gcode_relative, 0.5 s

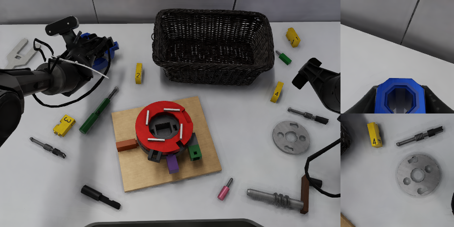R 310 -279 194, 45 -8 -89, -60 -76 -24, 99. L 564 207 66, 87 5 -50, 21 -94 27, 32. Camera -9 9 698, 50 -1 -87, -1 -100 1

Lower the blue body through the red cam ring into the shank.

T1 G91 G1 X-4.4 Y47.2 Z23.9 A5.0 B-0.2 C20.2 S99.8
T2 G91 G1 X0.9 Y0.1 Z10.3 A-0.1 B0.2 C-0.2 S0.0
